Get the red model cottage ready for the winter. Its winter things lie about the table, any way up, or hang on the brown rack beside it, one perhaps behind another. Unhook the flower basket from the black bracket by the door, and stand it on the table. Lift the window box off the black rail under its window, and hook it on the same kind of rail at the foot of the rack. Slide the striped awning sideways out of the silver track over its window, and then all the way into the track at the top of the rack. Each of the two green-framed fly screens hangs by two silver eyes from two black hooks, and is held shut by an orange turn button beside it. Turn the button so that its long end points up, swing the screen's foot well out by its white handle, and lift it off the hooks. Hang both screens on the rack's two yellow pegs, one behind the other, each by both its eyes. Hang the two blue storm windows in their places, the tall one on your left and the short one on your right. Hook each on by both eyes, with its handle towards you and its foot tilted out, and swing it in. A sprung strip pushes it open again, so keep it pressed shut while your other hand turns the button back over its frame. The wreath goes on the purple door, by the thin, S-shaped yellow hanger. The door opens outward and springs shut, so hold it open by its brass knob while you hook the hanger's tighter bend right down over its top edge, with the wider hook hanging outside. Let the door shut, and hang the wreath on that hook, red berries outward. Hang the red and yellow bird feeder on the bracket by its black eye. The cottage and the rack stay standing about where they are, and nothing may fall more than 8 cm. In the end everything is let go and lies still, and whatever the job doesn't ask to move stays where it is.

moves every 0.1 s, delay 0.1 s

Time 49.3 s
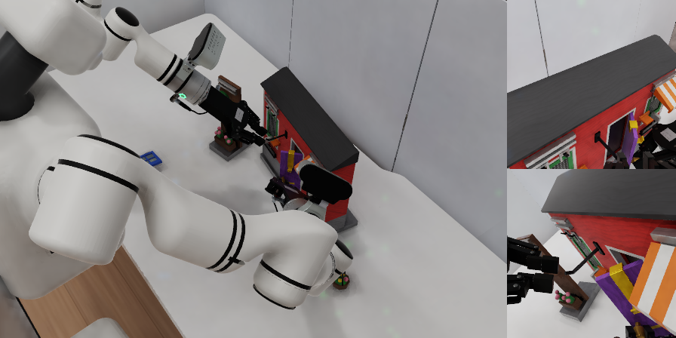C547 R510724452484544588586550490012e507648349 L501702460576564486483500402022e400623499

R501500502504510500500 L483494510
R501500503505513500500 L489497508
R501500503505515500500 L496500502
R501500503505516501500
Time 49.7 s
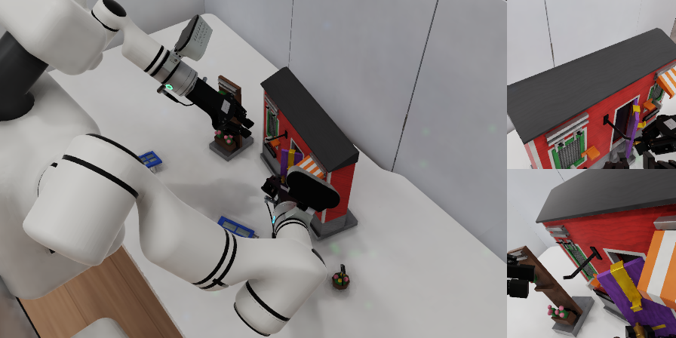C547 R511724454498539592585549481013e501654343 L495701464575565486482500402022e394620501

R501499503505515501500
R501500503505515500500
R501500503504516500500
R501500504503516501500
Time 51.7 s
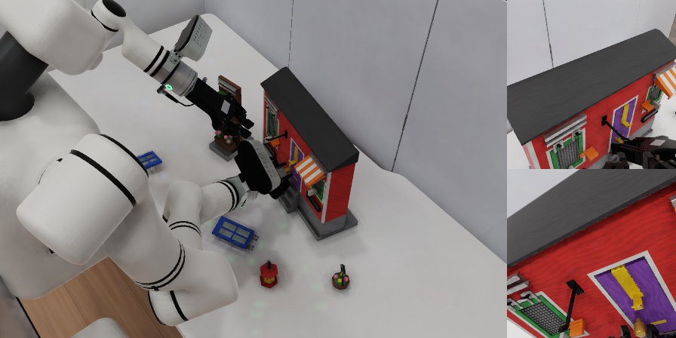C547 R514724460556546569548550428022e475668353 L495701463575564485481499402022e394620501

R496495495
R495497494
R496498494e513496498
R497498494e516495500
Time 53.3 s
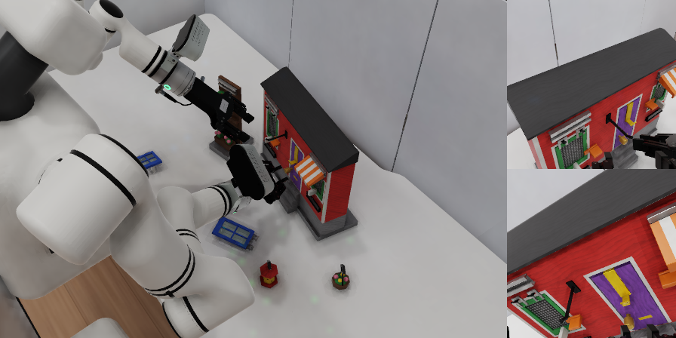C547 R511720453556545569548550428022e481667347 L494701466576564490486502401051e392621501

R500493473e509495477 L489502515504491501500
R501495478e508495482 L486502519506489501500
R499494479 L481502525510485501500
R500496486 L478504526511483501500
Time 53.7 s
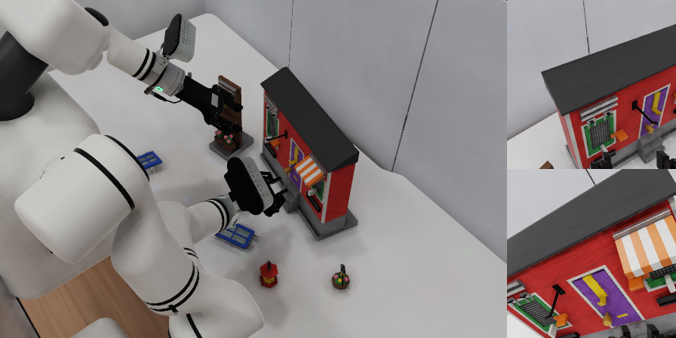C547 R511717441556546569548550428022e483665338 L488701475575565512505513401053e389629498

R501499495 L480504525511484501500
L482506523511484502500
L483506521511484502500
Re495502497 L487507518511484502500
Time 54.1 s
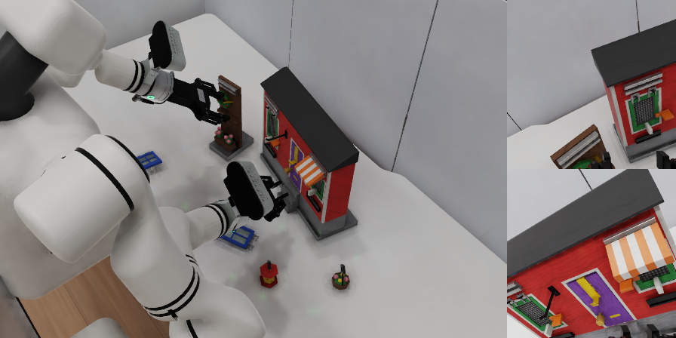C547 R511717440556546569548550428022e483665336 L481703484569562536524527407053e390639493

Re494502496 L489508517510484502500
L494504509506490501500
L496504508506491500500
L496505510508489501500
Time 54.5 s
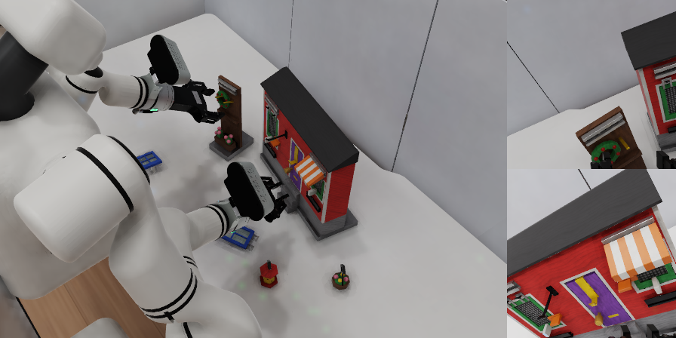C547 R511717440556546569548550428022e482665335 L477705489559558556540538417053e396650484

L497506506506490501500
L500504505505491500500
L500504507505491501500
L500504505505491501500
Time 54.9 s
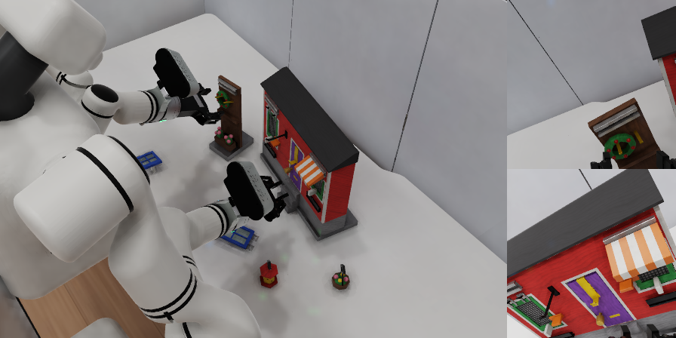C547 R511717440556546569548550428022e482665335 L476707492550554568551546427053e402656476

L500503504504493500500
L501503503504493500500
L500503505505492500500
L501502502503496500500
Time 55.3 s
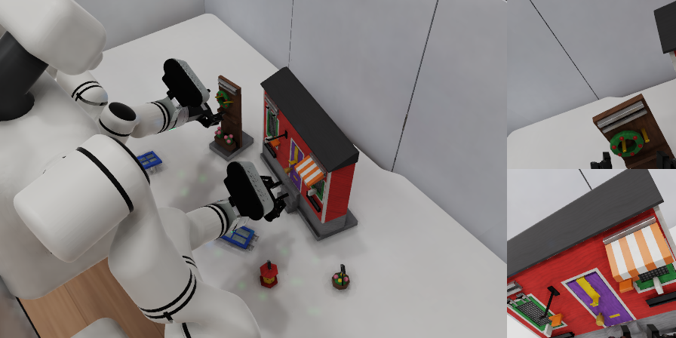C547 R511717440556546569548550428022e482665335 L476709494541549576558550436053e407659470

hold
hold
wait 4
R500498493 L502501504499500499500
R499496487 L504504508498500498500
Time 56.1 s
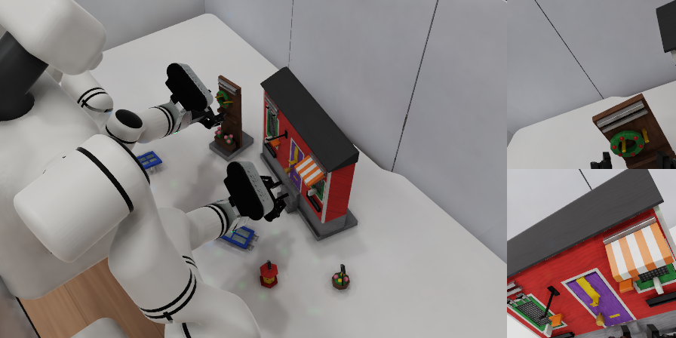C547 R511716440556545569548550428022e482665334 L477709495540548578560551438053e409659468

R500495475 L504506509
R500492466 L503507508
R501495472e492493470 L502505505499500500500
R501497476e488494474 L502505505e504494507
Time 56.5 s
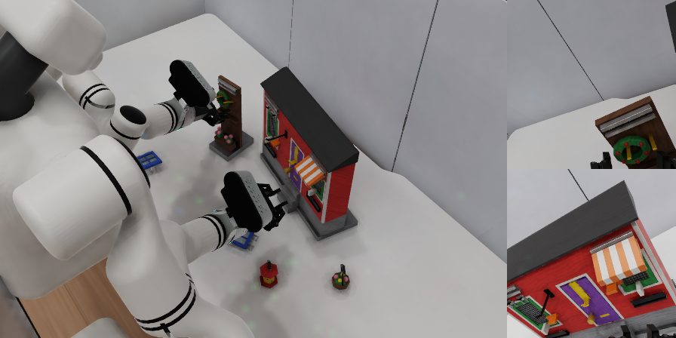C547 R510713431556545569548550428022e482663326 L478711498541548577561549437053e408658470

R500495476 L503506506e505494507
R501498483 L503503504500501501495
R500501493 L502501501499501500495
L501501499499500500495
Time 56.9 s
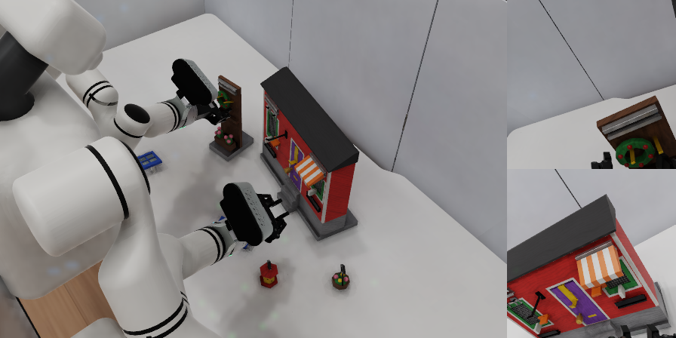C547 R510711424556545569548550428022e479661318 L479712500541549577561549437050e409657471

L500502499500500500495
L500502498500500501495
L500501499500500501495
L500500499499500500495
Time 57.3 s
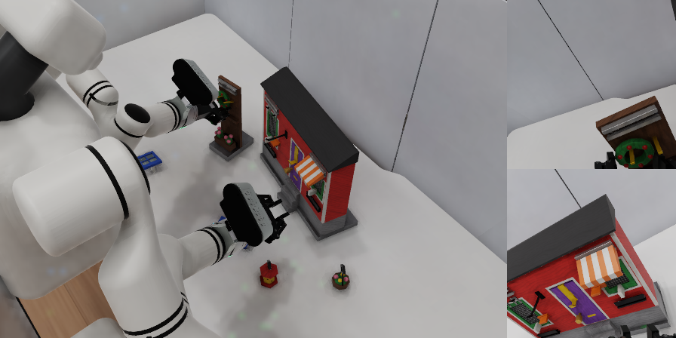C547 R510711424556545569548550428022e479661318 L479713500541549577560549437043e410657471

L500500500500500500495
L499501500500500500495
L499501500500500500495
L499500500500500500495
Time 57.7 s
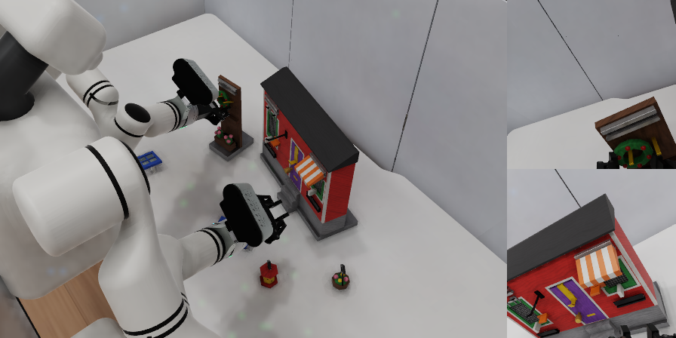C547 R510712424556546569548550428022e479661318 L479712500541549577561548437039e410657471

L500500500500500500495
L498497498500500500508
L496494496
Re491502497 L491492491
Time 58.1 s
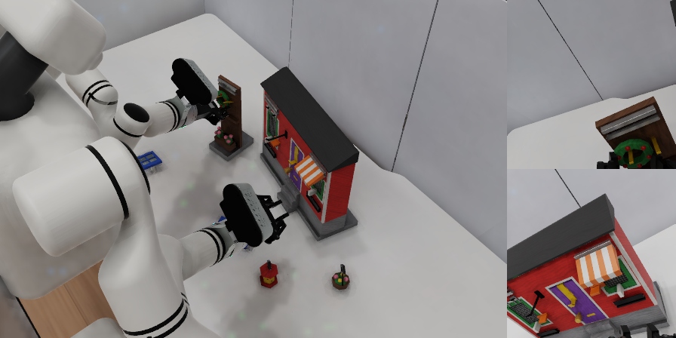C547 R510712424556546569548550428022e479661318 L479712499541549577561548437039e409657471

Re489502496 L488491488
L487492486
L487494485
L492493486497498498500e505500497
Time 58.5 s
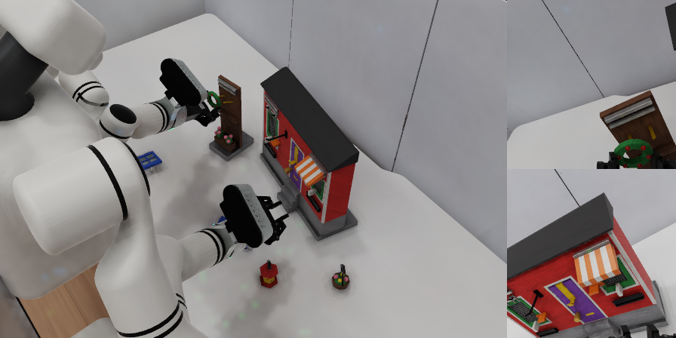C547 R510712424556546569548550428022e477661317 L474709495541549577561549437039e409658471

L498491488494495497500e509499496
L506487485490492496500
Re490502497 L508486480487490494500
Re490502497 L510493471486492497500
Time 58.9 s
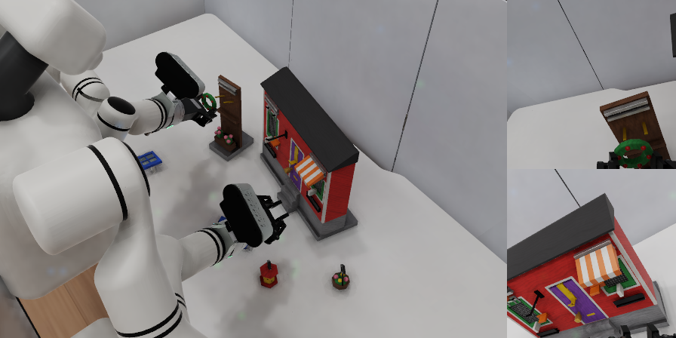C547 R510712424556546569548550428022e477661317 L473705489536556575568539438039e411658468

L509502466486495502500
L508504472489498502500
L509510476492502504500e516492496
L511517475493506506500e517490500
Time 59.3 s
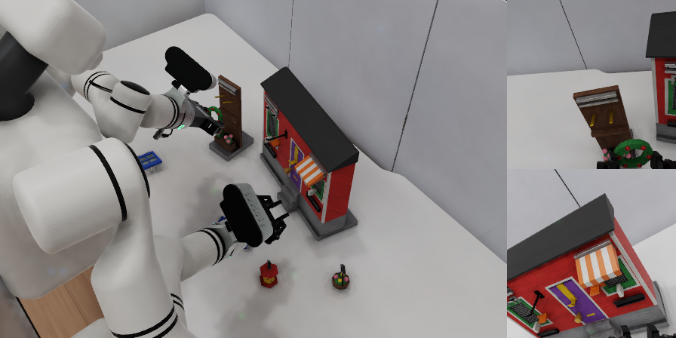C547 R510712424556546569548550428022e475662316 L476706477531569566571529436039e418658461

L515518473493508506500
L509511484496504503500
L514510484494505500500
Re493501498 L521513480491507499500e509489510
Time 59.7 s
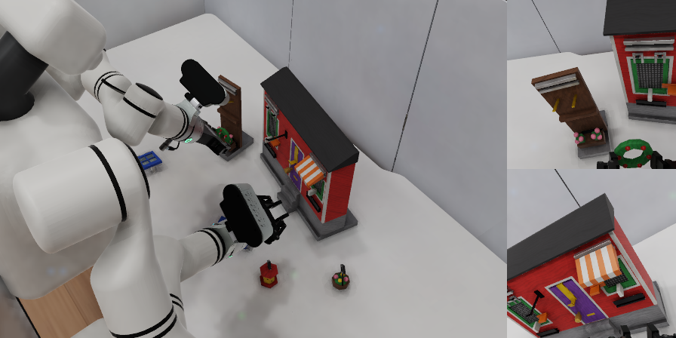C547 R510712424556546569548550428022e474662316 L480712468531576557564528428039e422655461

Re492501498 L524514478490508498500e510486513
L528508481491508494500
L532505482489506491500
L522503489492504493500
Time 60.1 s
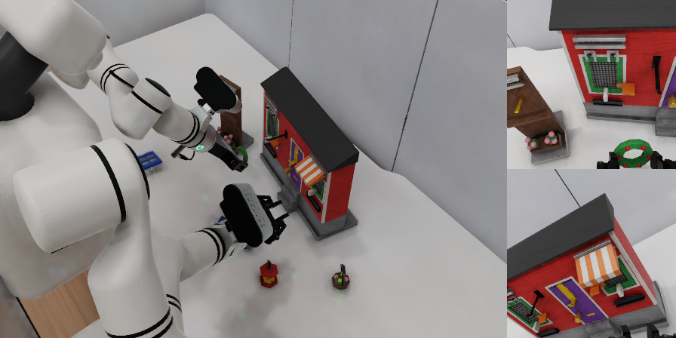C547 R510712424556546569548550428022e473662316 L492718458543581539556510418039e423652466

L521500491492503492500e498492515
L523498490491502490500e498491517
L521496492493503491500
L517497493494502492500
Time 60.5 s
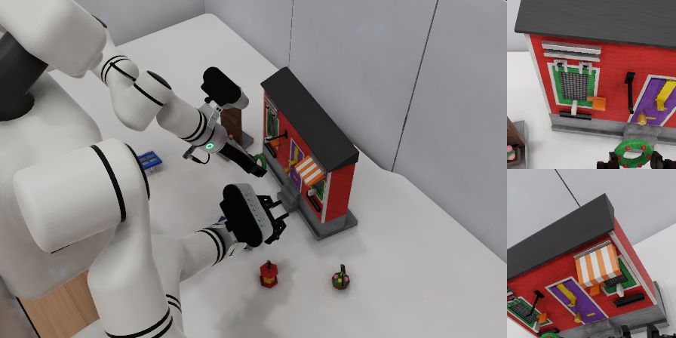C547 R510712424556546569548550428022e473662316 L500718455552580530554496416039e422651470

L514497495495501493500
L512497496496501494500
L510497497496501495500e498495508
L509497498497501495500e499494508
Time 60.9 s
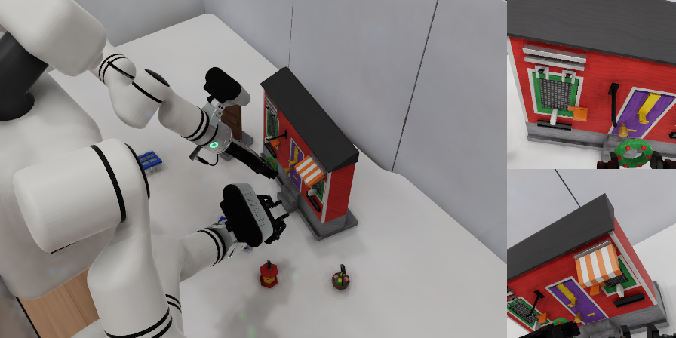C547 R510712424556546569548550428022e472662316 L505717453560577523552484416039e419651472

L506497499499501497500
L506498498499501497500
L507497498498501497500
L507498498497501496500
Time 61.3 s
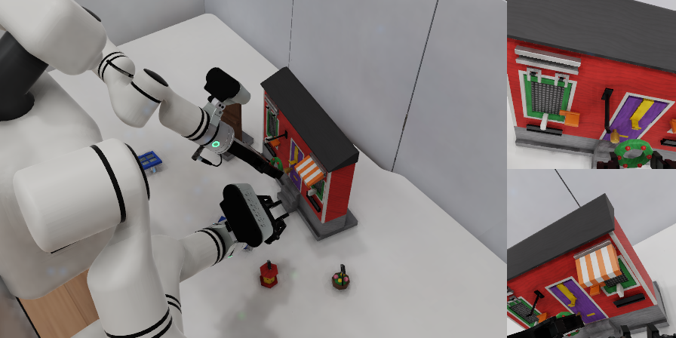C547 R510712424556546569548550428022e472662316 L508716451564575520550479416039e419650474

L507498499498500496500
L504499501e501497503
Re495501499 Le503496502
Re495501499 L501498500
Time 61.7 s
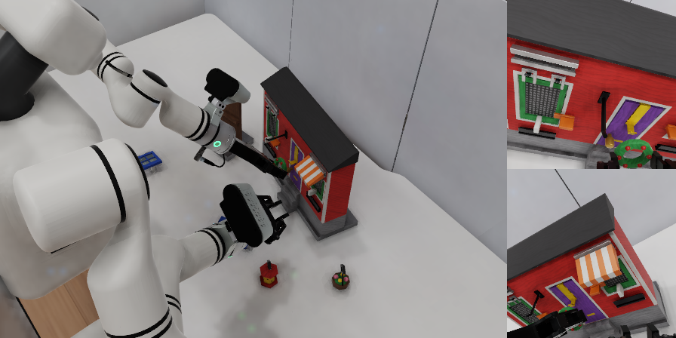C547 R510712424556546569548550428022e472662316 L509716451566573518550475417039e418650474

hold
hold
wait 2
L505500502500501498500
L508500504501501497500
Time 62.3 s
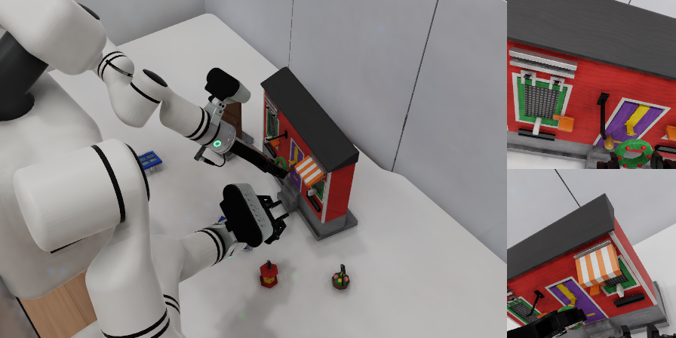C547 R510712424556546569548550428022e471662315 L510715451567572518549475416039e418650475

L509501506502500496500
L509502505502501496500
L506502502
L505502502500500498500
